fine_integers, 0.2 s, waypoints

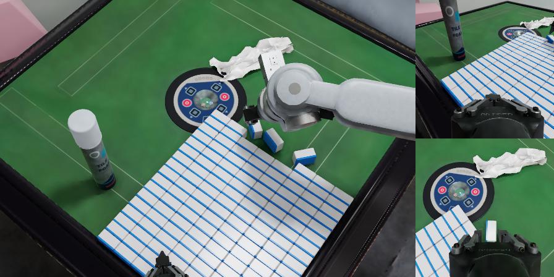R 491 -418 62, 37 -21 -90, -49 -87 0, 30. L 407 -67 59, 65 -45 -61, -57 -82 0, 0. Camera 137 76 987, 36 -36 -86, -70 -72 0
49086,-41784,6226,28681,-7539,6457,3039,40732,-6657,5882,24829,-7833,12232,0

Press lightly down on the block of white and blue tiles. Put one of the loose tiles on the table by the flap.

49106,-41819,6216,28668,-7557,6455,2993,40742,-6551,5682,24868,-7855,12253,0
